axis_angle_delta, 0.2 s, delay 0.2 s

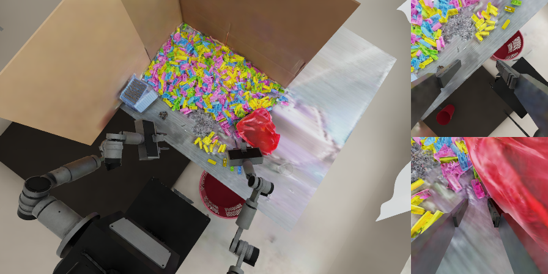R 630 -94 29, 50 43 -75, 64 -77 -1, 34. L 405 189 179, 29 -29 -91, -71 -71 0, 60. Camera 391 -46 1232, 13 9 -99, 57 -82 0

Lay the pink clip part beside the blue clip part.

right position: 0.3 0.1 -0.2; rotation: -0.22 -0.75 0.63 0.1; gripper: 3.4
left position: 0.0 0.0 0.0; gripper: 6.0
